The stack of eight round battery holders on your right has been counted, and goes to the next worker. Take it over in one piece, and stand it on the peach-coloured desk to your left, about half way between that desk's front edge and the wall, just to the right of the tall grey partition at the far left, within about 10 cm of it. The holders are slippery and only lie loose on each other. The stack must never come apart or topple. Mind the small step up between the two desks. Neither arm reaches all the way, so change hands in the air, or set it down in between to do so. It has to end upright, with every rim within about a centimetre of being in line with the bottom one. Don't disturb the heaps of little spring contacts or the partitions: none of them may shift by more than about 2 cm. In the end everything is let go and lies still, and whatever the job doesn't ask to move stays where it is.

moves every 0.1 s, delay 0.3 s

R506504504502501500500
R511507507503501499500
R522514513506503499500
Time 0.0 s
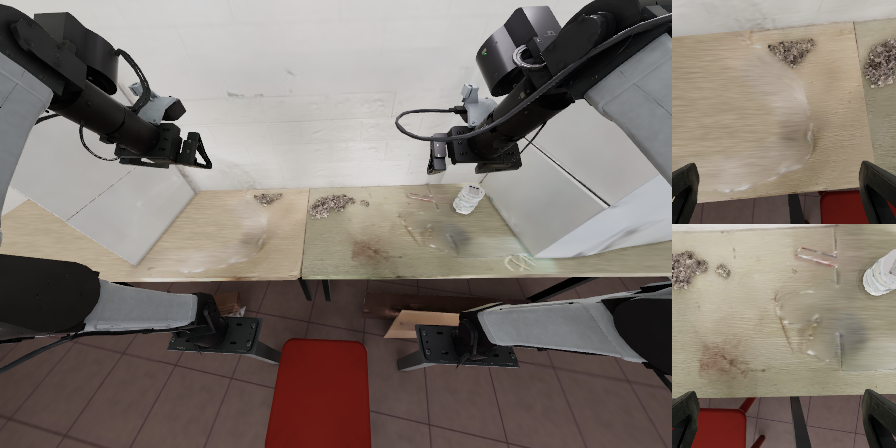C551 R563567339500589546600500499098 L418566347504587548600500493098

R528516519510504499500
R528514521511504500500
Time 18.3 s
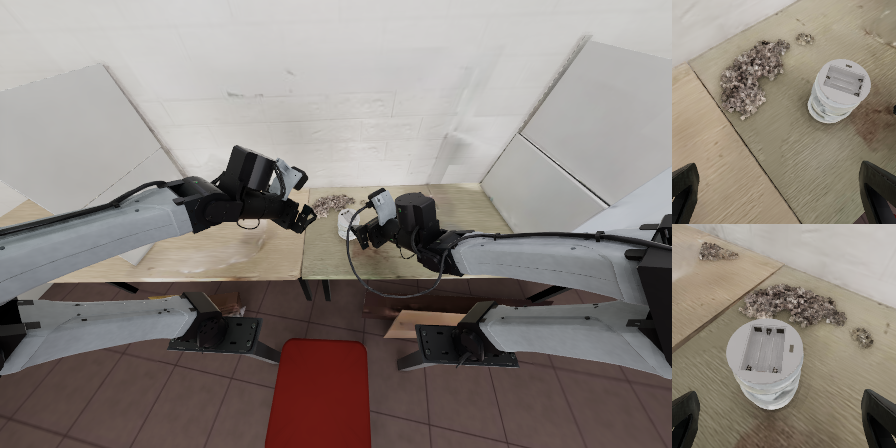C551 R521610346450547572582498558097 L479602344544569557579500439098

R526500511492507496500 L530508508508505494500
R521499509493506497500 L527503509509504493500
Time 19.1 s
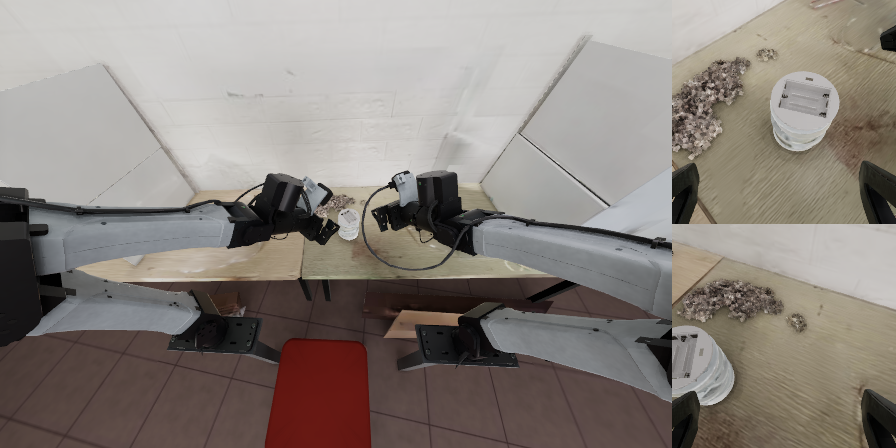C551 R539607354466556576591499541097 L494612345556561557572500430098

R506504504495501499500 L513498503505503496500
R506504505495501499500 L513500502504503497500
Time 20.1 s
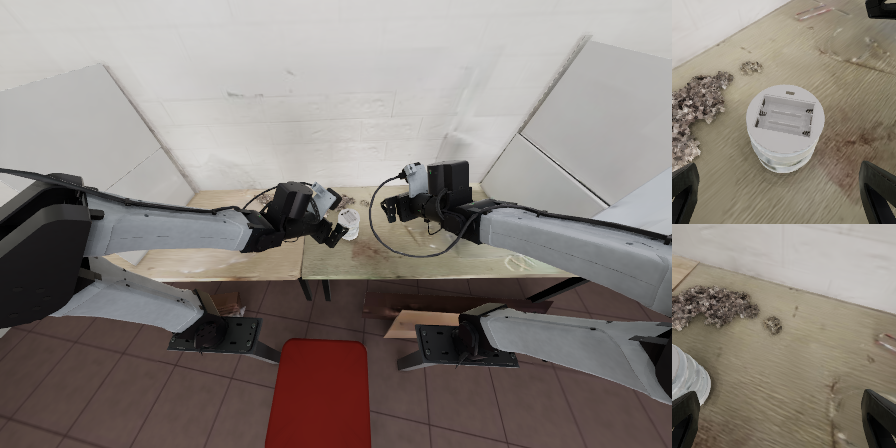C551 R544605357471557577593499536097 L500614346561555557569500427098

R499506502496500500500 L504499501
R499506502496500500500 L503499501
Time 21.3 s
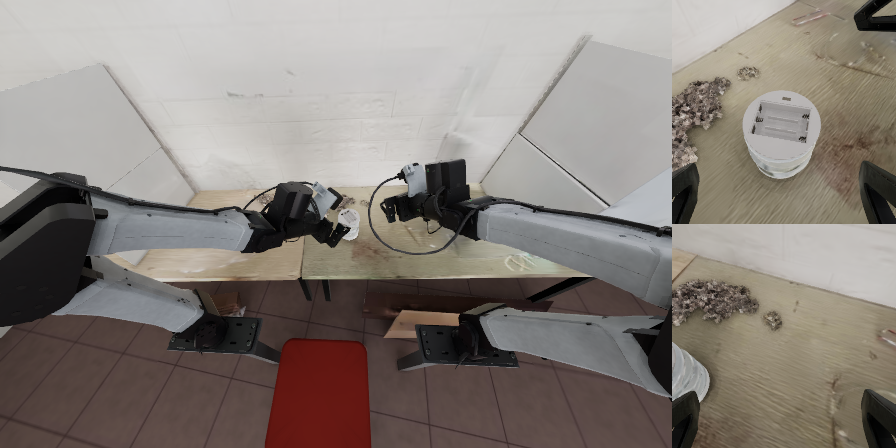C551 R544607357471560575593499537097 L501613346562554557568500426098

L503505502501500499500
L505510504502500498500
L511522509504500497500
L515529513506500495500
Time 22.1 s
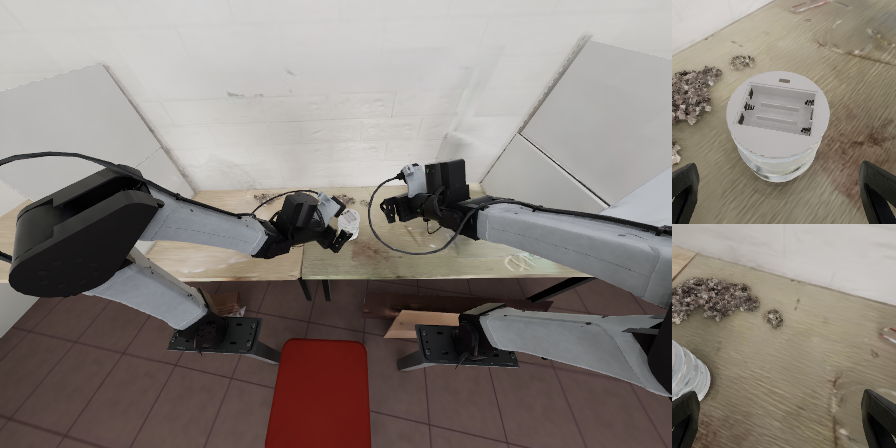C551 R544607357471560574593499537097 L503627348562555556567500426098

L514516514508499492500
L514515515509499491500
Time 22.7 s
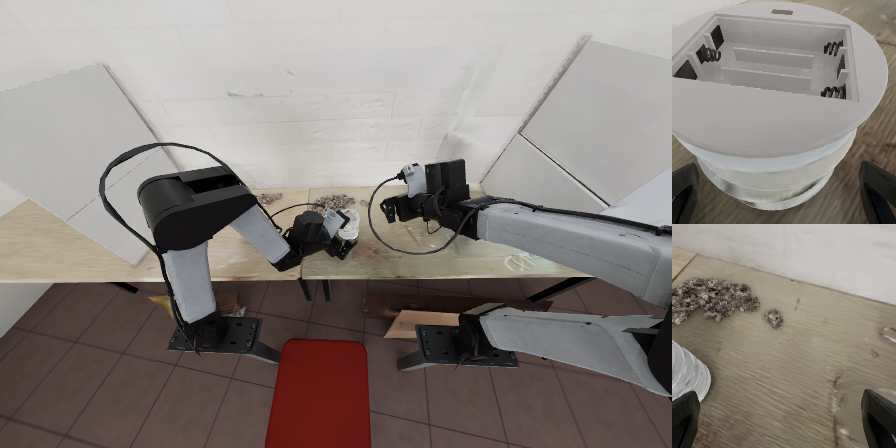C551 R544607357471560574593500537097 L507641351566547559567500426098

L507510508503499496500
L503510505501499499484
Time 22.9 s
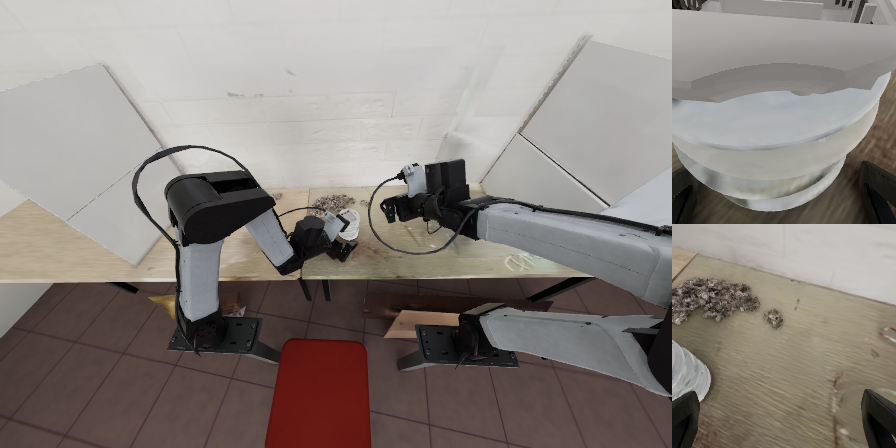C551 R544607357471560574593500537097 L509641353567542561567500426098

L500511502499499501484
L499510501498499502483
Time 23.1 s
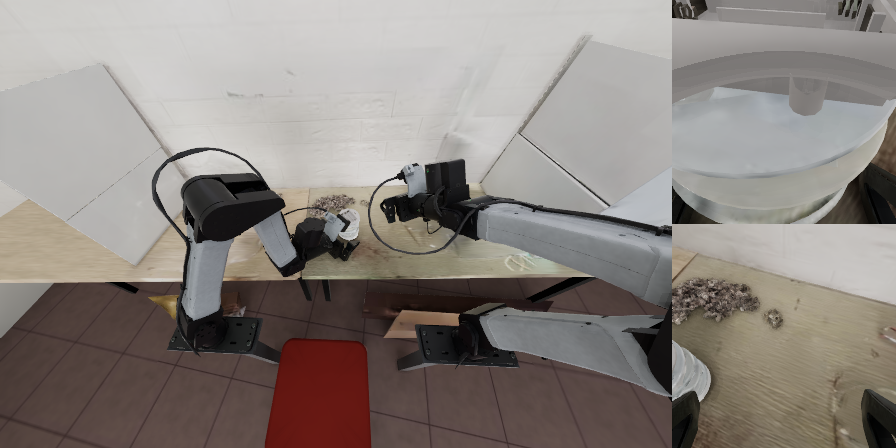C551 R544607357471560574593500537097 L510641354569537562567500426098

L499508501498499502491
L499507501498499502490
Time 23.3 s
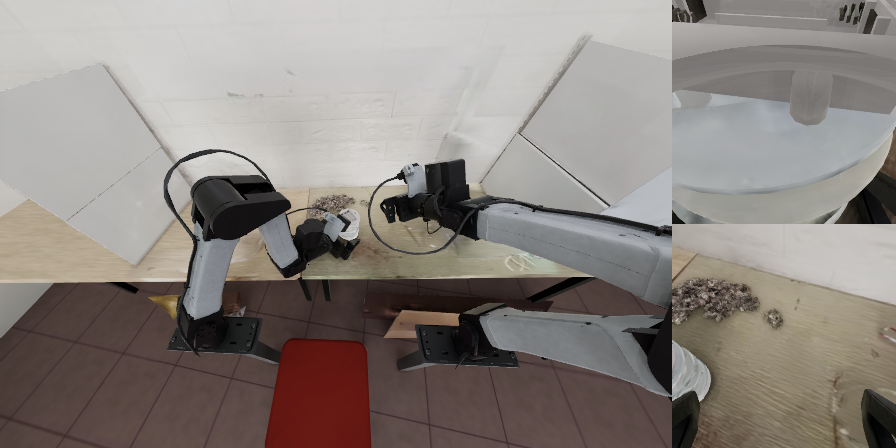C551 R544607357471560574593500537097 L511641354570535563567500426083

L500505501498499502494
L500505501499499501492
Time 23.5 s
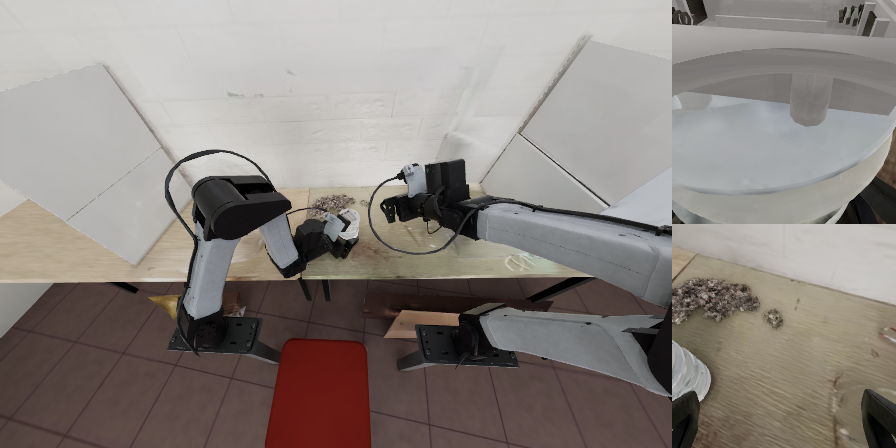C551 R544607357471560574593500537097 L511641354570535563567500426075

L500504502499499501494
L500504501499499501482
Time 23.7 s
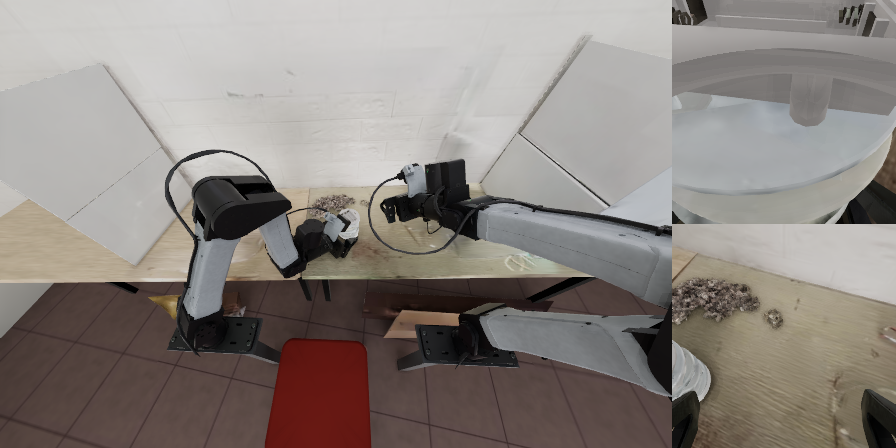C551 R544607357471560574593500537097 L511641354570535563567500426070

L500504501499499501484
L500504501499499501485
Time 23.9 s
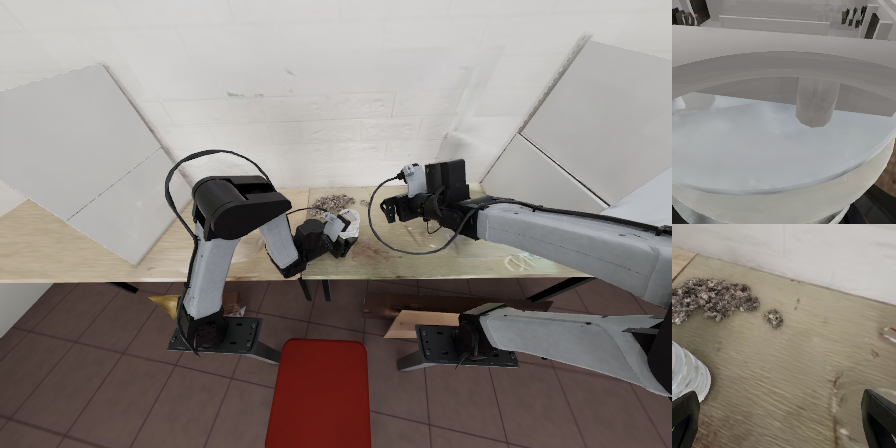C551 R544607357471560574593500537097 L511641354570535563567500426067

L500504501499499501485
L500504501499499501485
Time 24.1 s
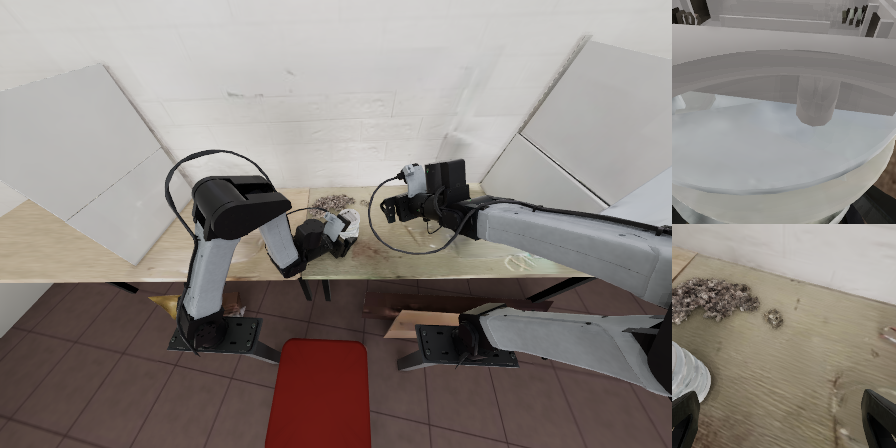C551 R544607357471560574593500537097 L511641354570535563567500426066

L500500501
L500496501
L500486501
L500476501
L500467502500500499490
L500459503502500497490
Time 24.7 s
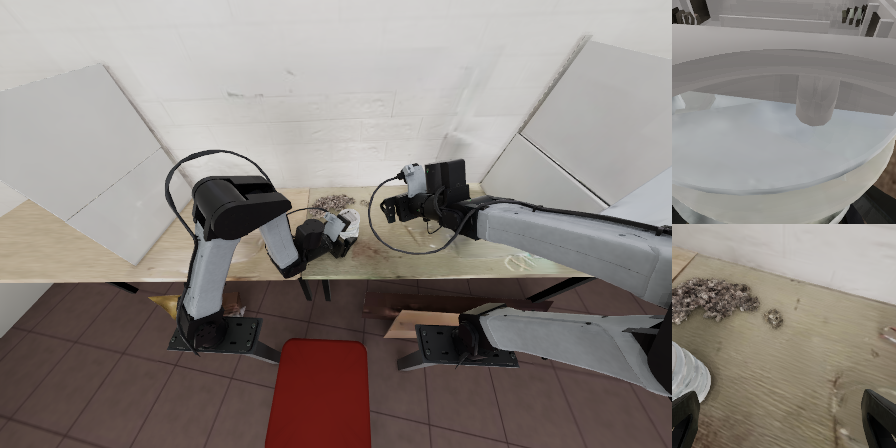C551 R544607357471560574593500537097 L511641354569535563567500426066

L500464502503499497490
L499472501
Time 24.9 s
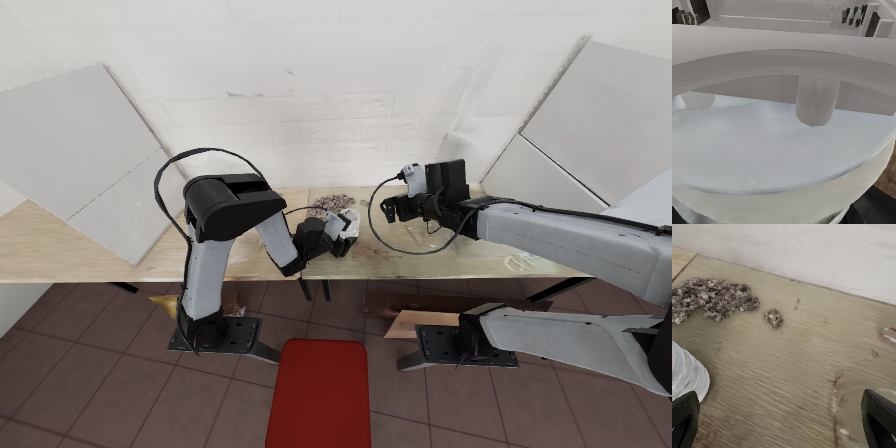C551 R544607357471560574593500537097 L511638354569538562567500426066

L498482501
L498487501
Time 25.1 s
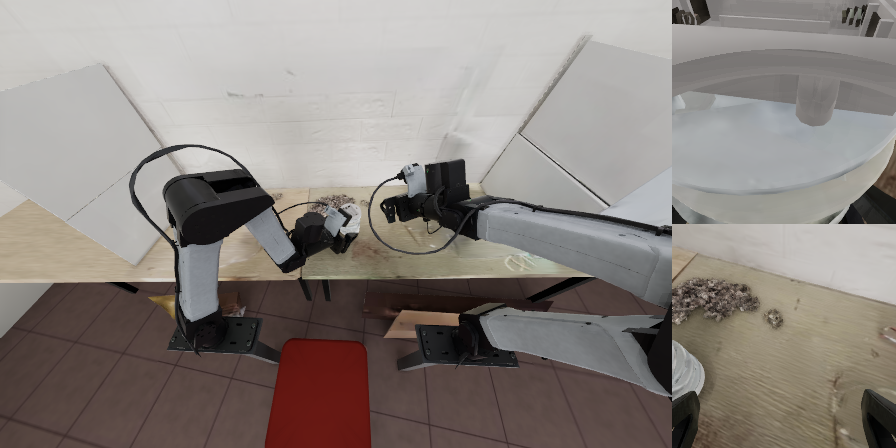C551 R544607357471560574593500537097 L511632355569536563567500426066

L499487502
L499485502502499497490
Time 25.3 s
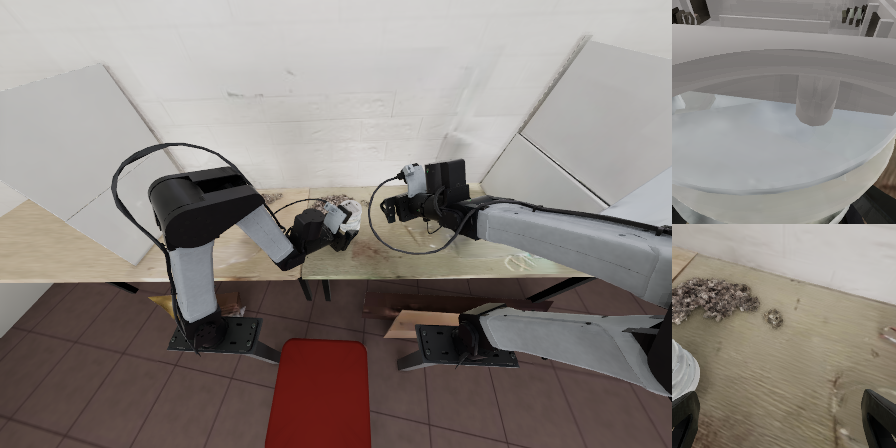C551 R544607357471560574593500537097 L511631354569536562567500426066

L500483503503499497490
L500482503503499496490
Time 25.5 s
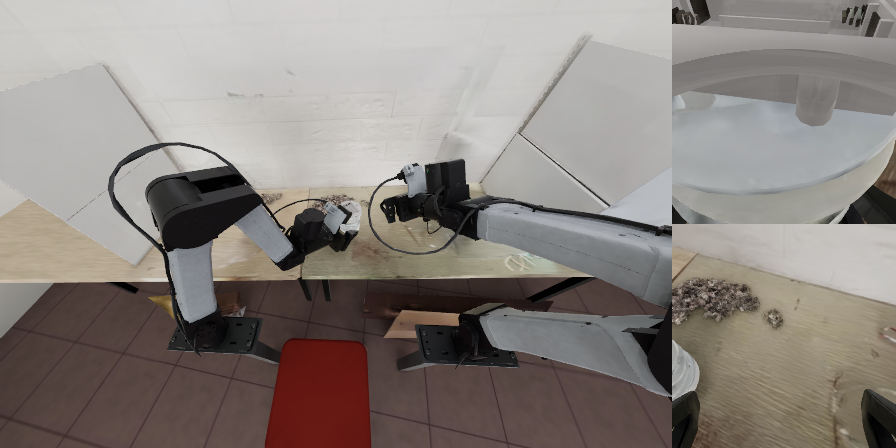C551 R544607357471560574593500537097 L511632354569538562567500426066

L500481503504499496490
L500481503504499496490
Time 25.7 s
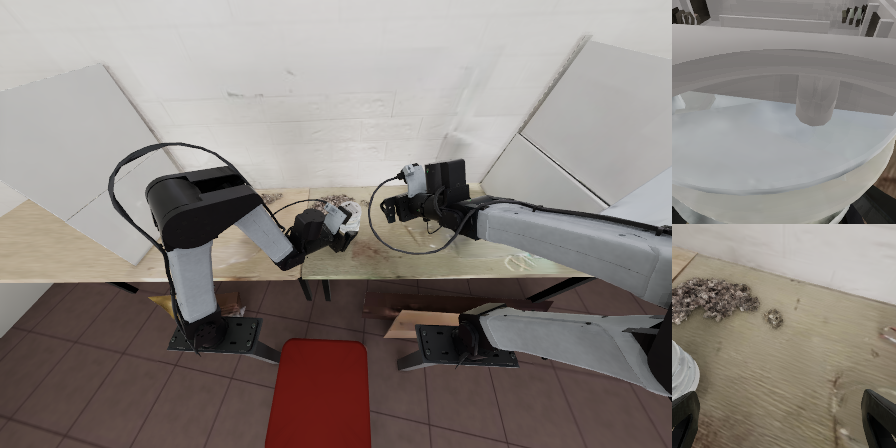C551 R544607357471560574593500537097 L511633354568538562567500426066

L500481504504499496490
L501480504504499496490
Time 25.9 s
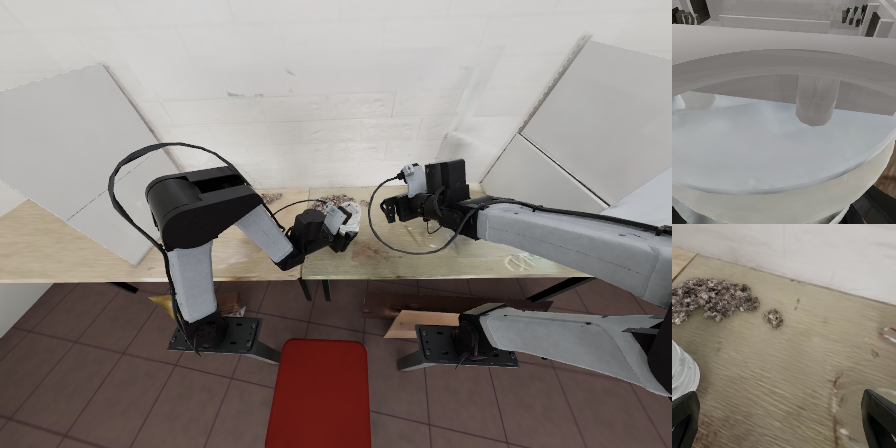C551 R544607357471560574593500537097 L510633354568539562567500426066

L501480504504499496490
L501480504504499496490
L501480504504499495490
L501480504504499495490
L501482504504499496490
L500485503503500496490
L500485503503499496490
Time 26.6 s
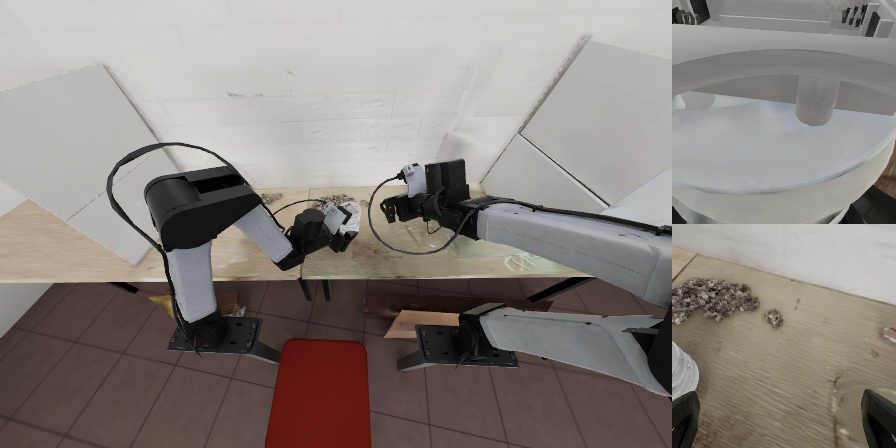C551 R544607357471560574593500537097 L511632354569538562567500426066

L500485503503499496490
L501485503503500496490
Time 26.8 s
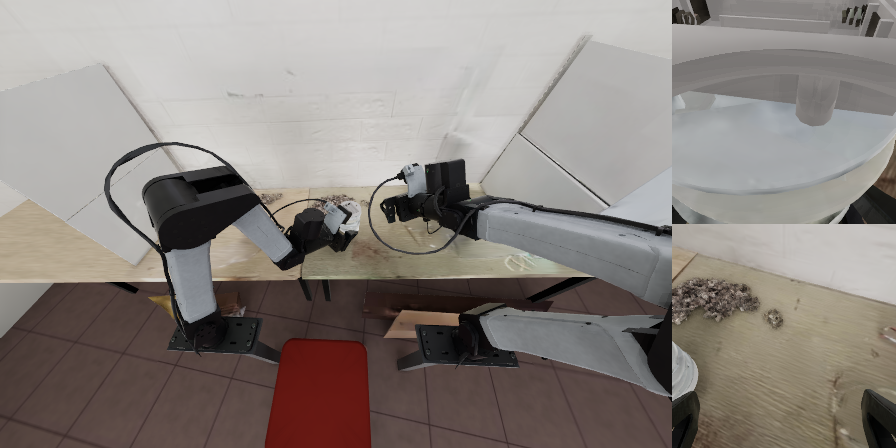C551 R544607357471560574593500537098 L511632354569538562567500426066

L501485503503500496490
L501485503503500496490
L501485503503500496490
L501485503503500496490
L501485503503500496490
L501485503503500496490
L496485505503498496490
L491486508503497497490
L477490514502493498490
L465493520502489498490
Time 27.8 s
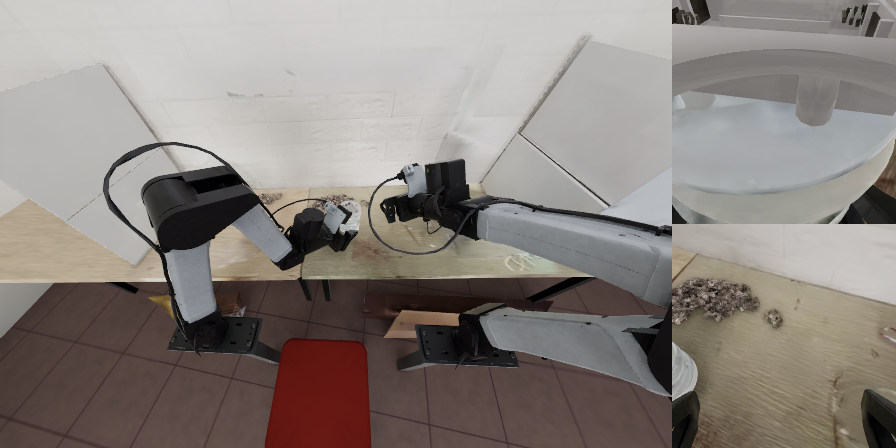C551 R544607357471560574593500537098 L511631354569537562567500426066

L469495517502490498490
L469494517502490498490
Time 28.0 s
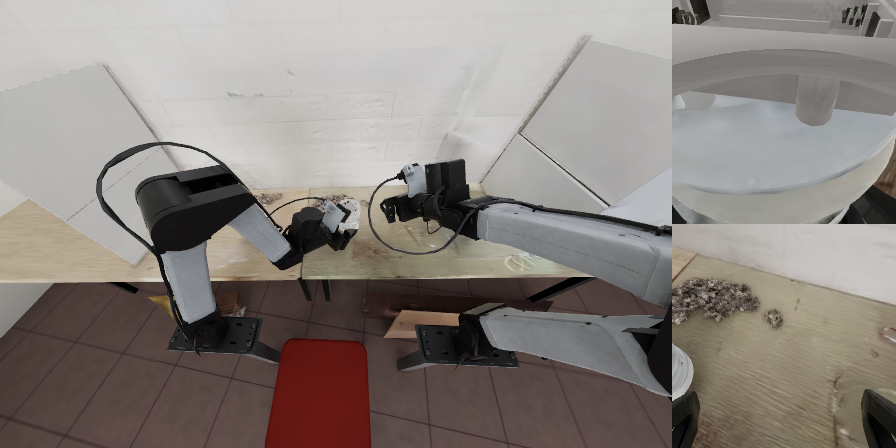C551 R544607357471560574593500537098 L508629355568536564568500427066

L467492518502489498490
L460491520502487498490
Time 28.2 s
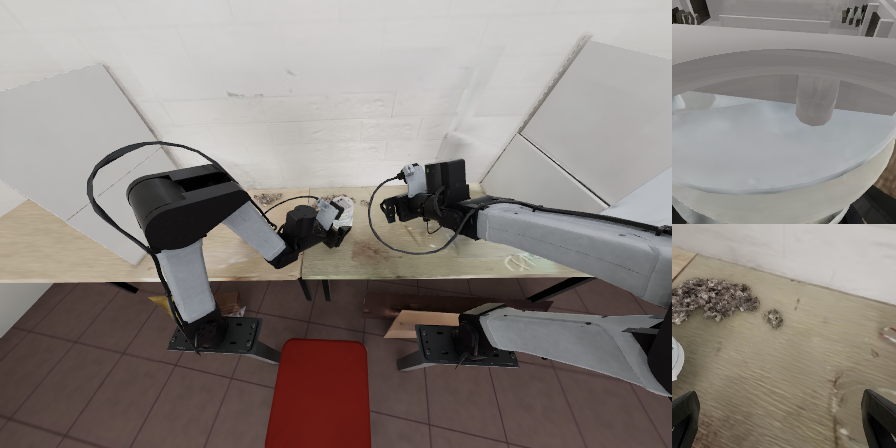C551 R544607357471560574593500537098 L502630358564537568573500432066

L469491517502489498490
L469493515502489498490
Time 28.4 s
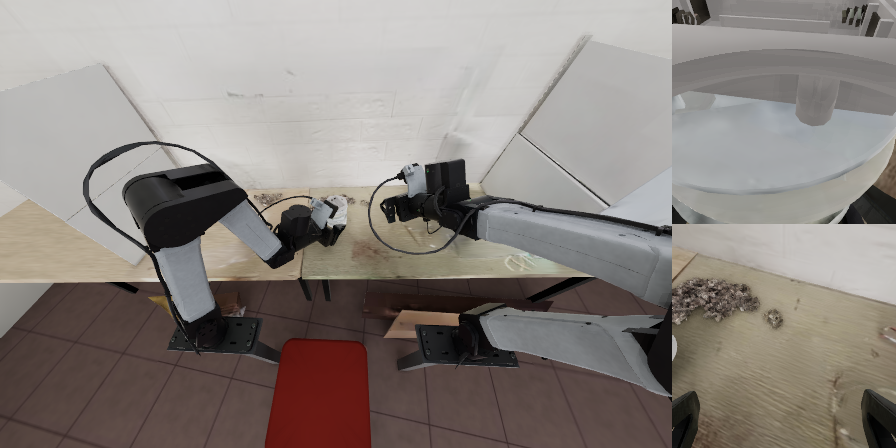C551 R544607357471560574593500537098 L498630360561537570575501434066

L466494515502489498490
L458495516502487498490
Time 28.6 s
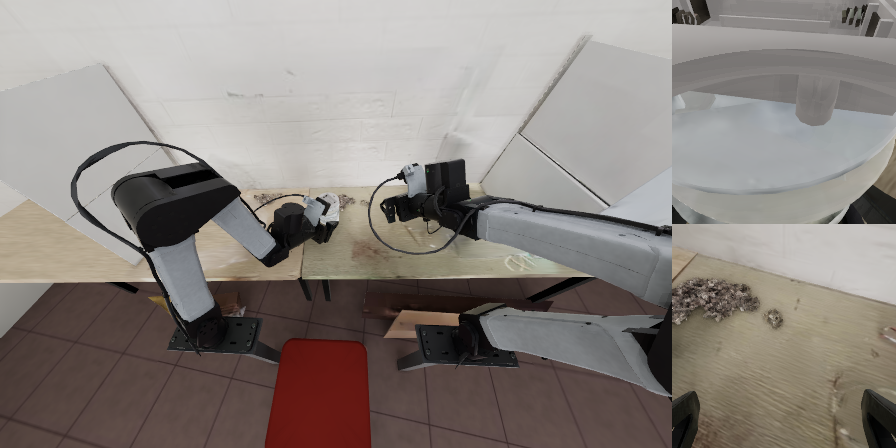C551 R544607357471560574593500537098 L491629363556537575580501440066

L466494515502489498490
L468493513502489498490
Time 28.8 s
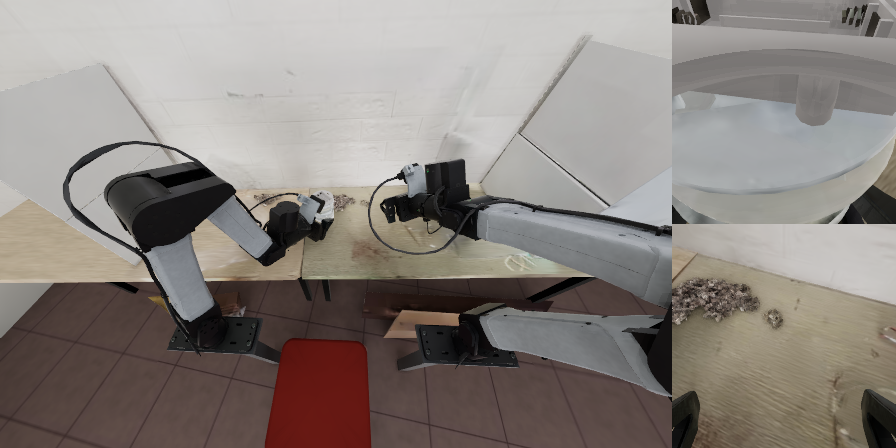C551 R544607357471560574593500537098 L487629364553537577582501443066

L466492512502489498490
L458493513502487498490
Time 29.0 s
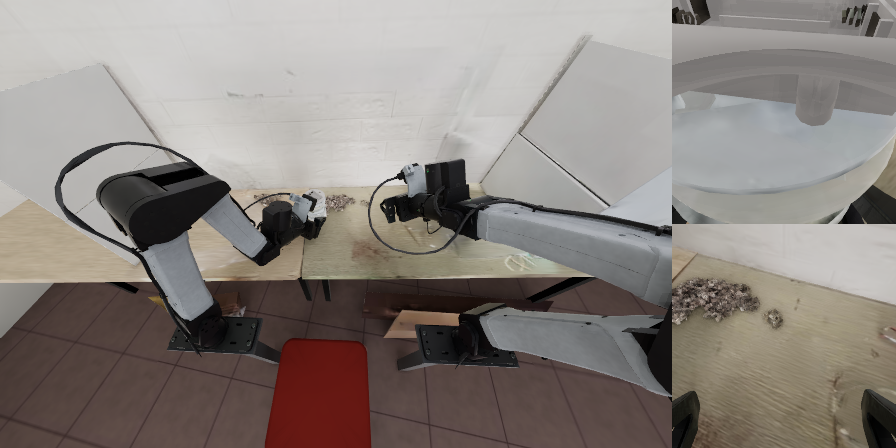C551 R544607357471560574593500537098 L480630367547537580586501450066

L465494512502489498490
L466495510502489498490
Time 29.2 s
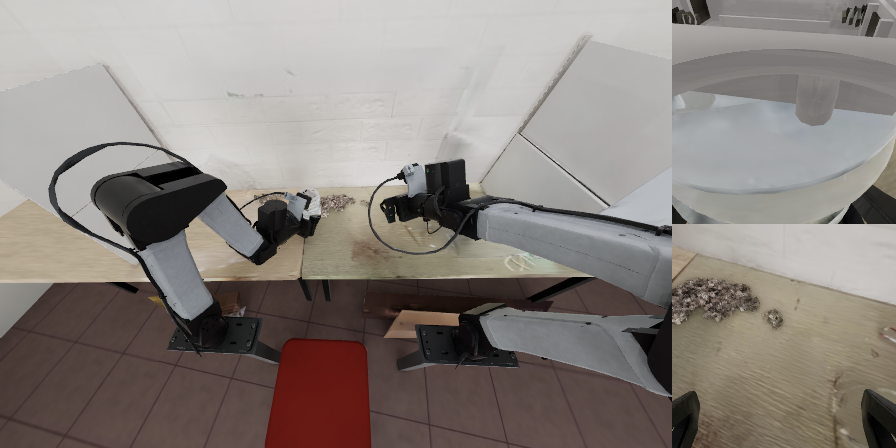C551 R544607357471560574593500537098 L476629368544537582588501453066

L464495509502489499490
L457494510502487499490
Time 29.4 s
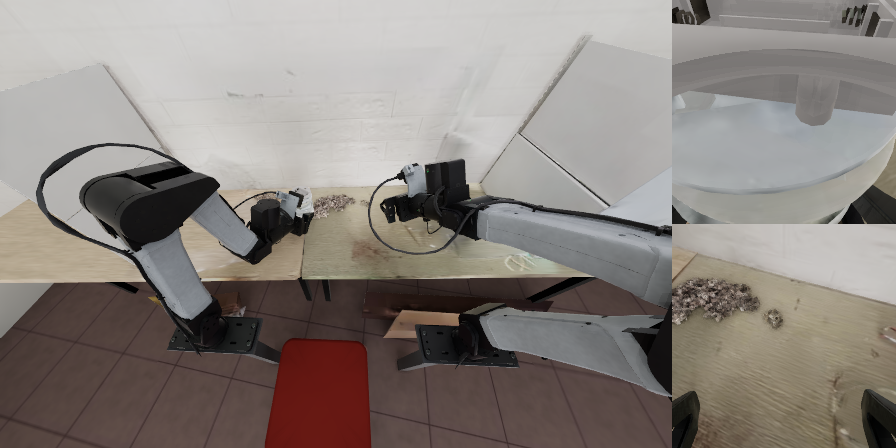C551 R544607357471560574593500537098 L468629371537537585592501460066

L466494509502489499490
L467494507503489499490
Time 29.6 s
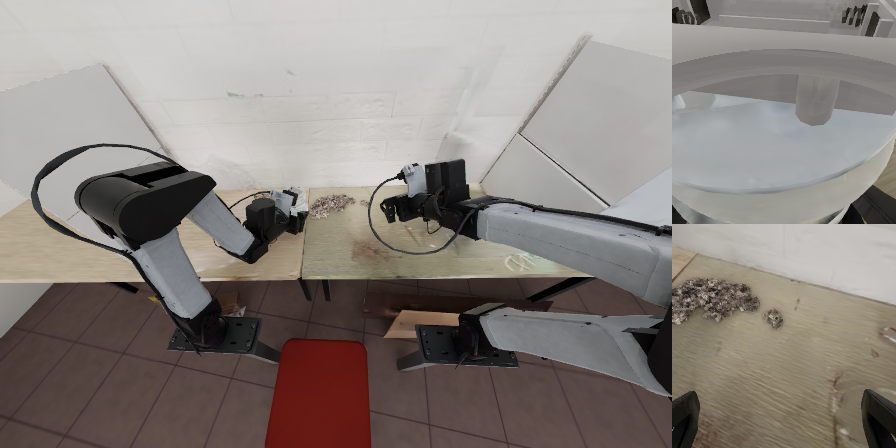C551 R544607357471560574593500537098 L464629371534537587593501463066

L464495506502489499490
L456496506502487499490
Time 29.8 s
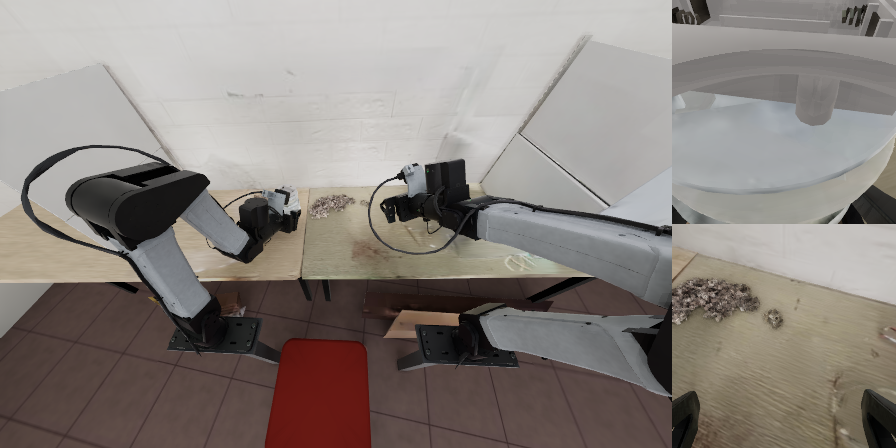C551 R544607357471560574593500537098 L457629373527537589596501471066

L464495507502489499490
L466495505502490499490
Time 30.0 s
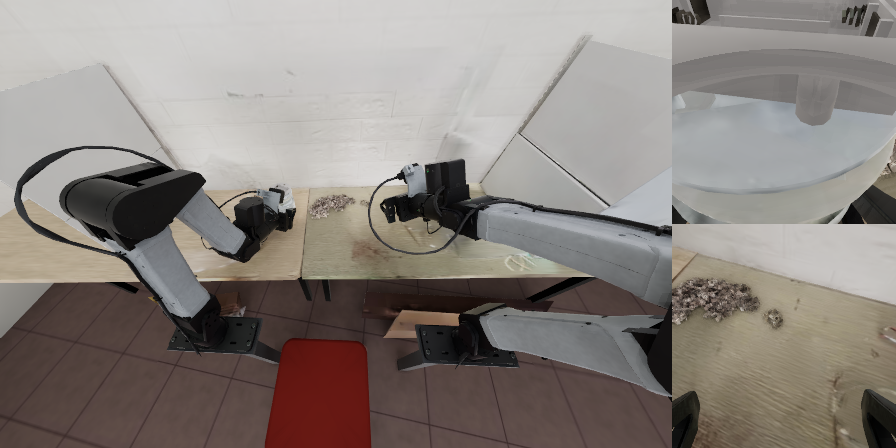C551 R544607357471560574593500537098 L453629374523537590597501474066

L464495503502489499490
L456495503502487499490
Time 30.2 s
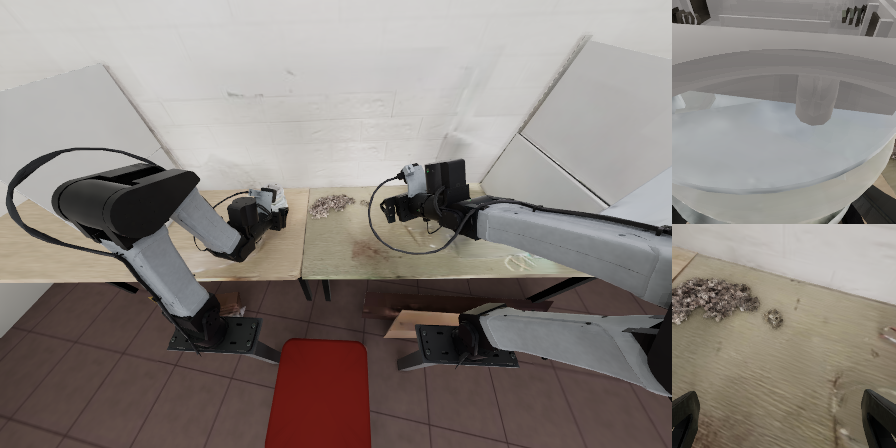C551 R544607357471560574593500537098 L445629375516537592598501482066

L465496502502490499490
L467496502502490499490
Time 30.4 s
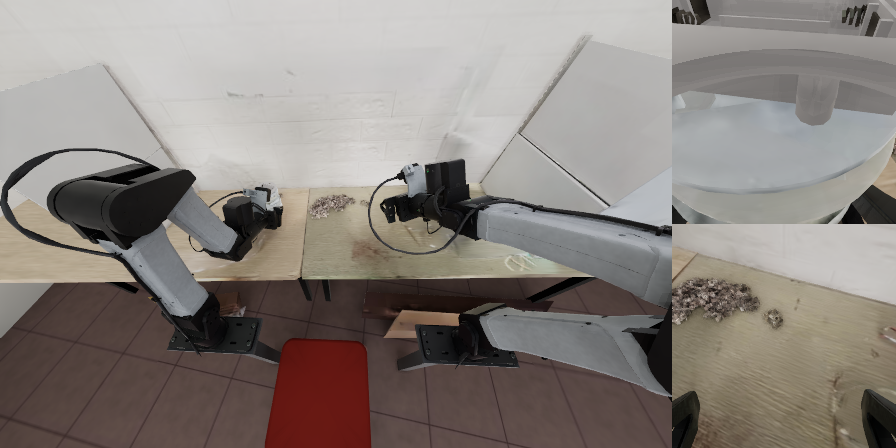C551 R544607357471560574593500537098 L441629375512537592599501486066

L465496500502490499490
L457496500502488499490
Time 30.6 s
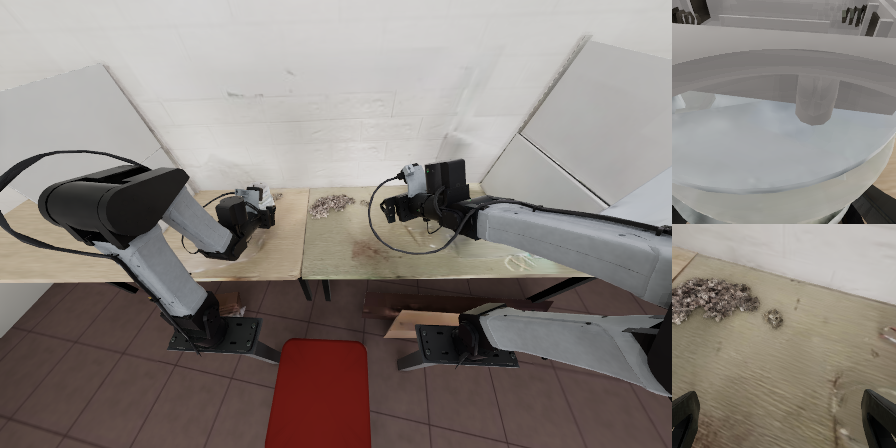C551 R544607357471560574593500537098 L433628376505537593600501494066

L466495500502490499490
L468495500502491499490
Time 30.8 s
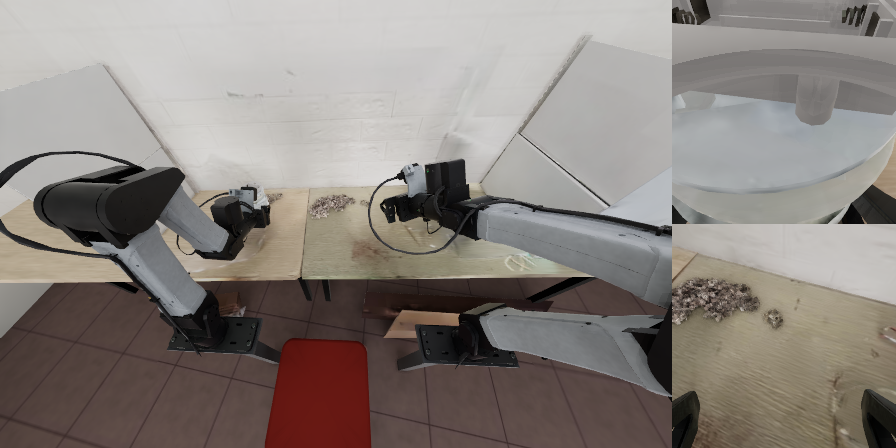C551 R544607357471560574593500537098 L429629376501537593600501498066

L465495499502490500490
L457496497501488500490
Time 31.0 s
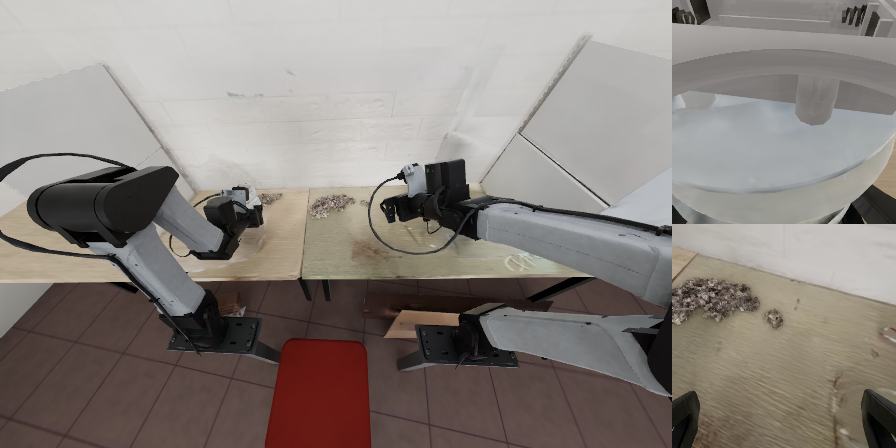C551 R544607357471560574593500537098 L420629376493537593600501507066

L466496498501491500490
L468497498501491500490
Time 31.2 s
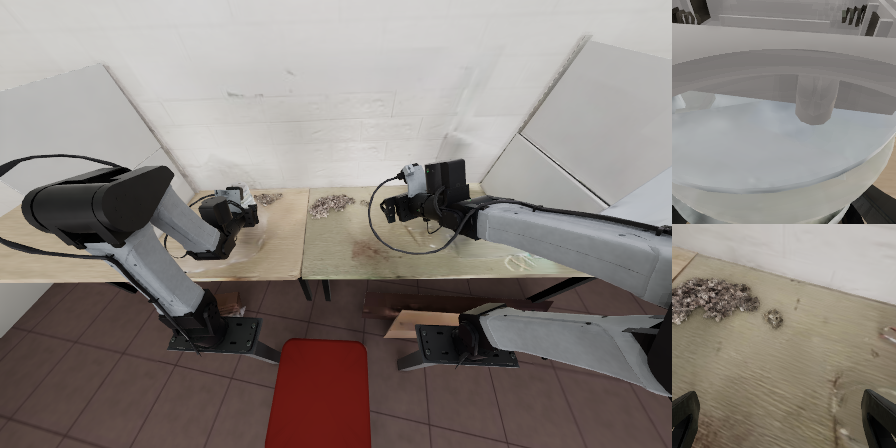C551 R544607357471560574593500537098 L417628376490536593599501510066

L465498497501491499490
L457498496500489499490
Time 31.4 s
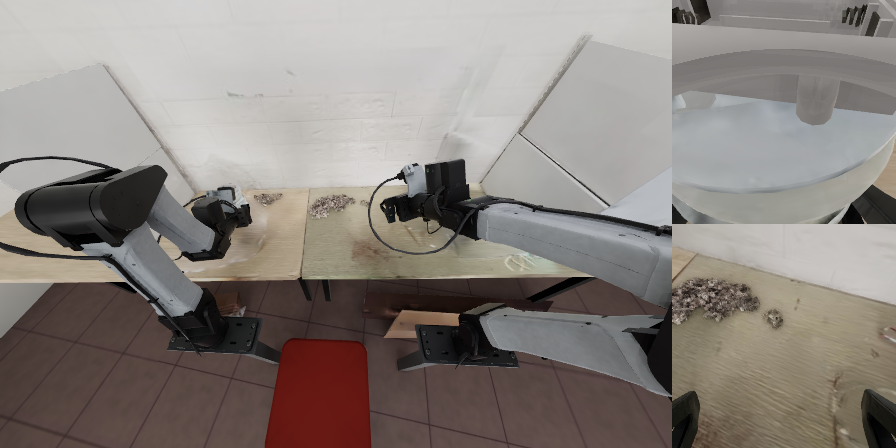C551 R544607357471560574593500537098 L409628375483536592598501518066

L466498498500491500490
L468498499500492500490
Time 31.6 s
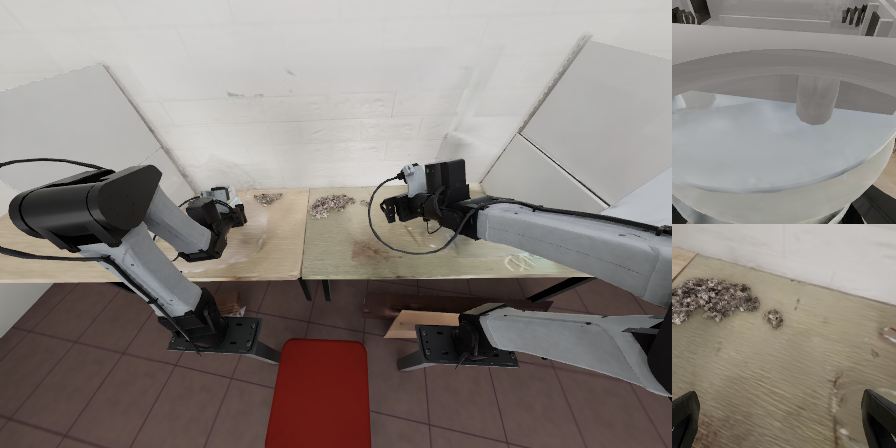C551 R544607357471560574593500537098 L405628374480536591598501522066

L466497499500492500490
L457497497500490500490
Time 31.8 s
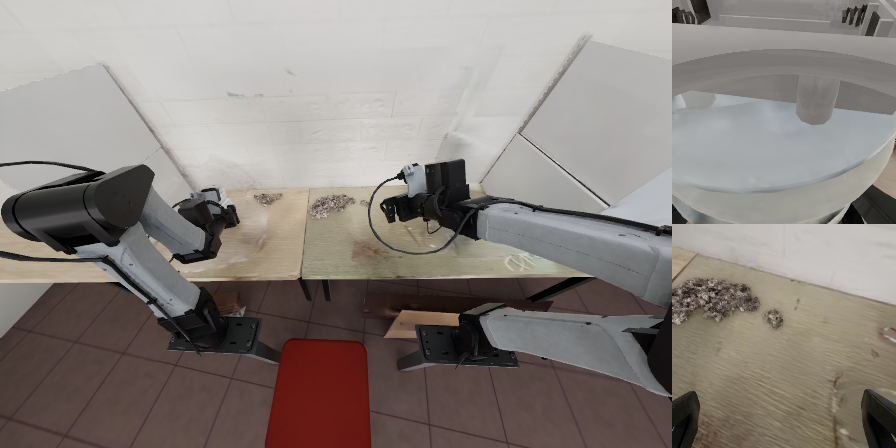C551 R544607357471560574593500537098 L397628372472537589595501530066

L465498498500492500490
L467500497499492500490
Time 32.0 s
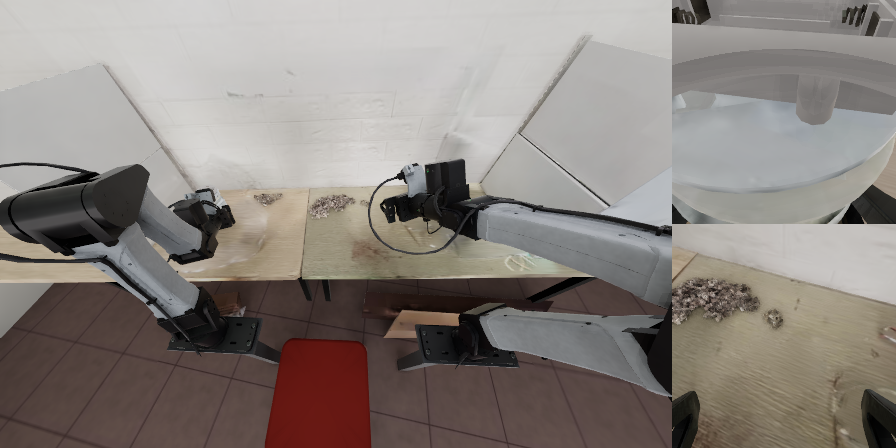C551 R544607357471560574593500537098 L393628372470536588595500532066

L467503495498492500490
L460504493498490500490
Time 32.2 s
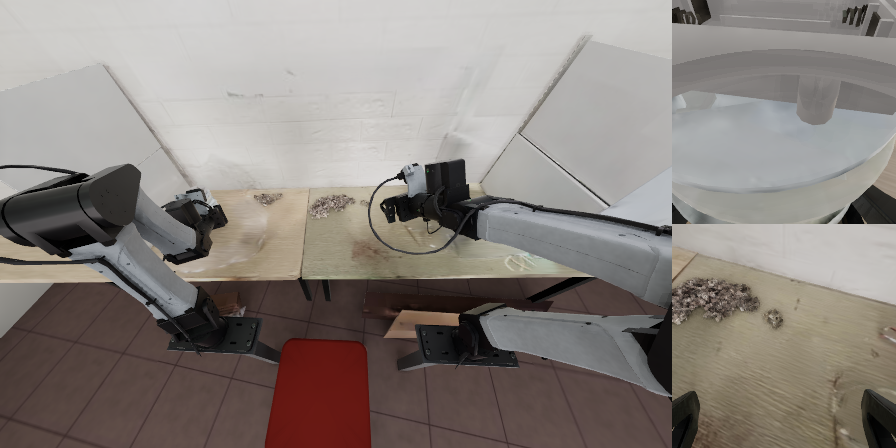C551 R544607357471560574593500537098 L385627370463536586592500540066

L467505495498492500490
L469513495498493500490
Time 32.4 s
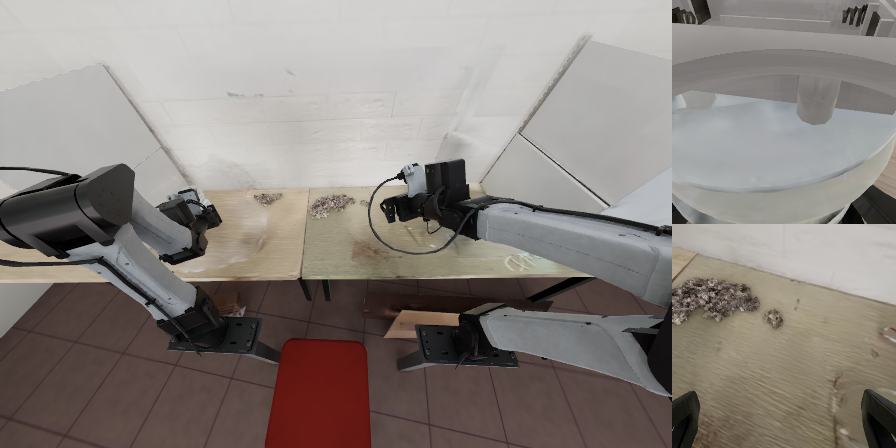C551 R544607357471560574593500537098 L382627369460536584590500543066

L468521494497493500490
L471519495497494500490
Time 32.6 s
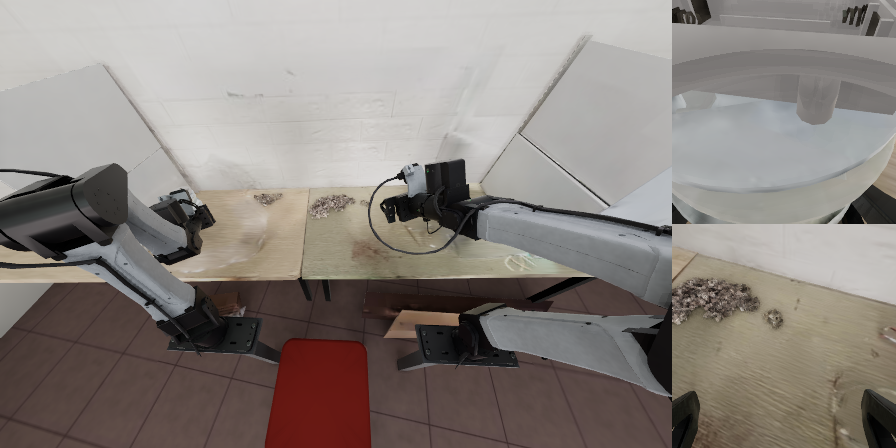C551 R544607357471560574593500537098 L374626367454535582587500549066

L475519497500495501490
L481518502502497502490
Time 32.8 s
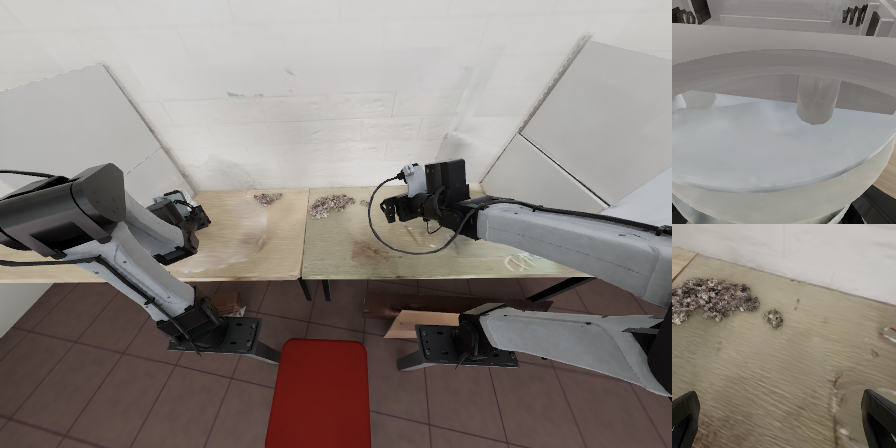C551 R544607357471560574593500537098 L371630366452538579586501552066

L487519504502498502490
L490514503502499502490
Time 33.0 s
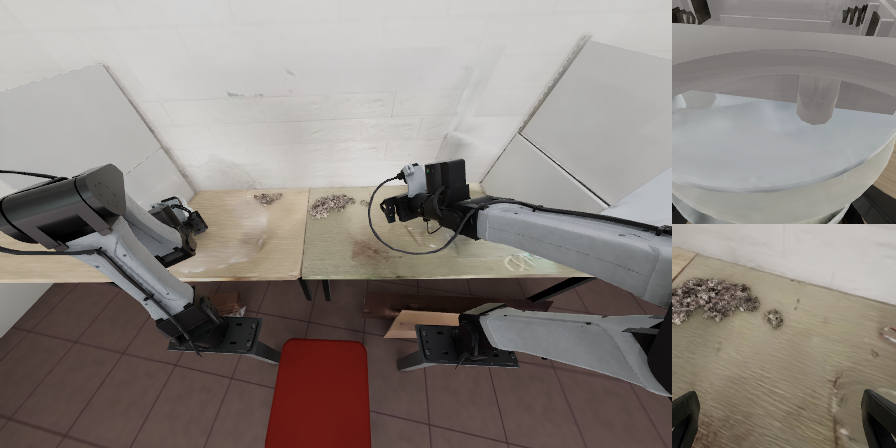C551 R544607357471560574593500537098 L367633364449540576583501555066

L492504505503500503490
L494507504502500502490
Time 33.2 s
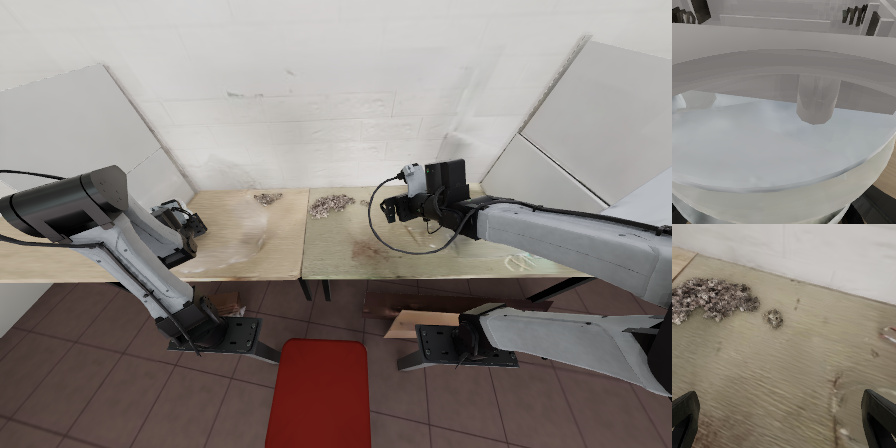C551 R544607357471560574593500537098 L365639364449542575583501556066

L495506504
L496506503
